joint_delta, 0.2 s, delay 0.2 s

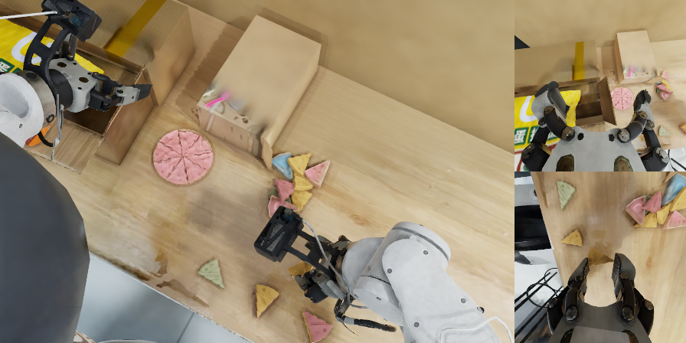R joints -23 -38 5 -102 -33 -32 49, 369 -124 73, 3 44 -90, 100 -7 0, 43. L joints 88 -59 -82 -126 63 17 -56, 465 253 215, 82 -10 -56, -12 -99 0, 120. Camera 154 -152 965, 33 18 -93, 48 -88 0

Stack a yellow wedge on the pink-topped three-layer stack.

R493503511554396297382489
